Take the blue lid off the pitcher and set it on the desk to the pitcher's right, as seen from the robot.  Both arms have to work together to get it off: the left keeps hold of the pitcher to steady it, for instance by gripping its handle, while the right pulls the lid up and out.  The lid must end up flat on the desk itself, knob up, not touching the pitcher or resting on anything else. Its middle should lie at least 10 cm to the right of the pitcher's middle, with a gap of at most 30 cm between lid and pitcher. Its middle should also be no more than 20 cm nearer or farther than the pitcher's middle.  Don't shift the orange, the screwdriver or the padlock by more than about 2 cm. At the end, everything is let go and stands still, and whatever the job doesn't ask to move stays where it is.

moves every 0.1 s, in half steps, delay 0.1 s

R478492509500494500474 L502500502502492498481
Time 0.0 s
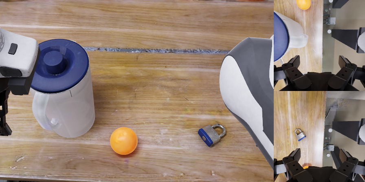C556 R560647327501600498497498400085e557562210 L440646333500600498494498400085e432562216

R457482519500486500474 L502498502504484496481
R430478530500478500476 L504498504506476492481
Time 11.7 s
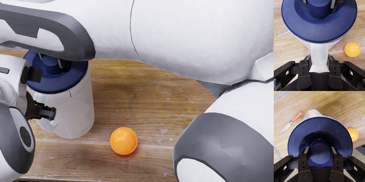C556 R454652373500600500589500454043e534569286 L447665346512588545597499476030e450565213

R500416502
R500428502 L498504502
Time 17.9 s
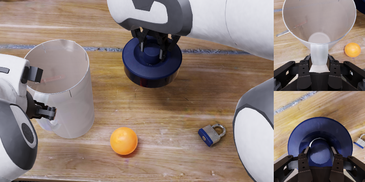C556 R513669392498600499589501454043e550565286 L447665346512588546597500476030e454566213

R506572506
R506576506504500494490
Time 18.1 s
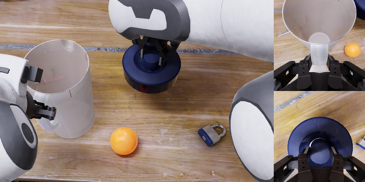C556 R512674392497600499589502454043e550566288 L447665346512588546597500476030e454566213

R506586506504500494490
R506568506504500494490
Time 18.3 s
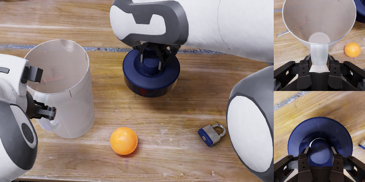C556 R513681392497600498589502454043e550568290 L447665346512588546597500476030e454566213

R504574506504500494490
R504574508504500492490
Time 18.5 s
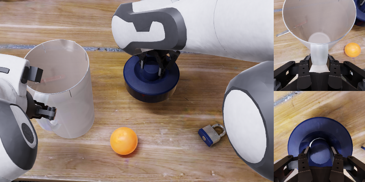C556 R513687391497600498589502454043e549569293 L447665346512588546597500476030e454566213

R504574508504500492490
R502568508504500494490
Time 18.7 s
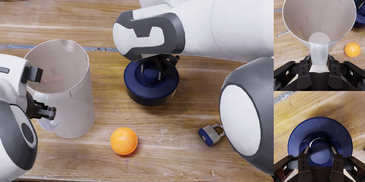C556 R513692391497600498589502454043e549571295 L447665346512588546597500476030e454566213

R502560508506502494490
R502548508506502494490
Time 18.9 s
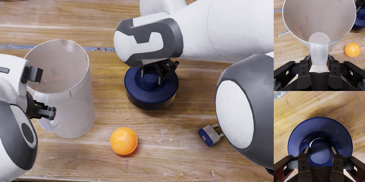C556 R513697391497600498589502454043e549573297 L447665346512588546597500476030e454566213

R502538506506502492490
R502530506506500492490
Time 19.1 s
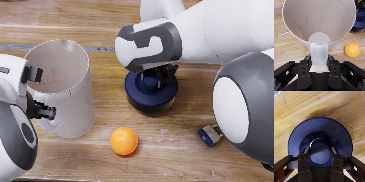C556 R513701392497600498589502454043e549575299 L447665346512588546597500476030e454566213

R500526506506500494490
R500520506504500494490
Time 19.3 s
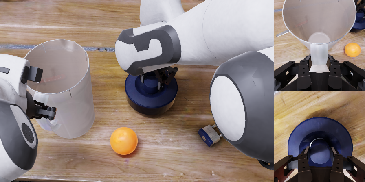C556 R513703392497600498589501454043e549575300 L447665346512588546597500476030e454566213

R502518506504502494490
R502520506504502494490
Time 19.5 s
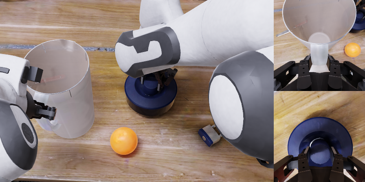C556 R513705392497600498589502454043e548576301 L447665346512588546597500476030e454566213

R502520508506502494490
R502518508506500494490
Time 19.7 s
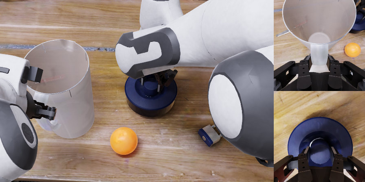C556 R513706391497600498589501454043e548577301 L447665346512588546597500476030e454566213

R502514508506500494490
R502508506504500494490
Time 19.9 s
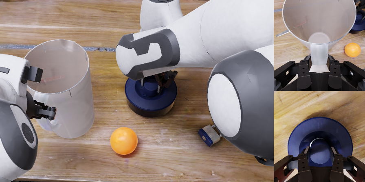C556 R513707392497600498589502454043e548577302 L447665346512588546597500476030e454566213

R502504506504500494490
R502504506504500494490
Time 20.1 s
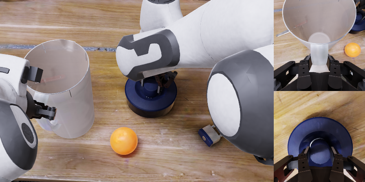C556 R513707392497600498589502454043e548577302 L447665346512588546597500476030e454566213

R502504506504500494490
R500504506504502494490
